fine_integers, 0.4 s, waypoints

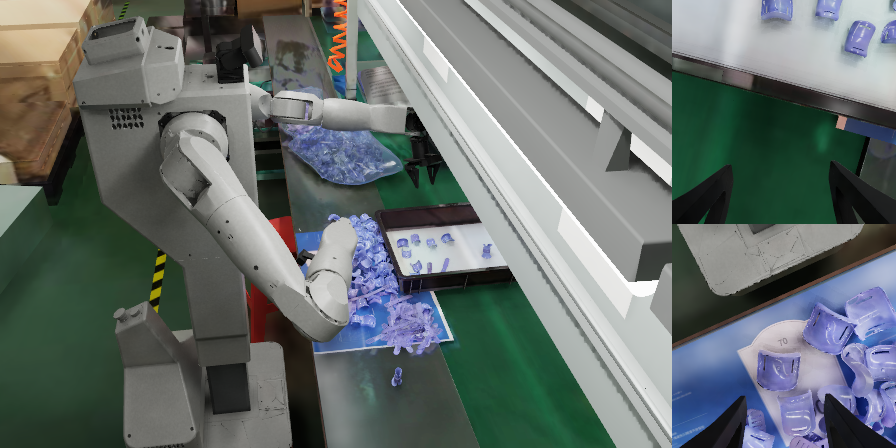R 313 -72 69, -19 8 -98, 41 91 0, 48. L 705 355 143, 10 -37 -93, -96 -27 0, 59. Camera 138 -1529 1304, 11 82 -56, 99 -14 0
31312,-7249,6852,-6088,-28711,-636,4817,70539,35452,14295,22875,-17361,4489,5919

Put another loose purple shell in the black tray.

30774,-7640,6827,-5731,-28793,-620,4924,70551,35466,14299,22888,-17357,4507,6082
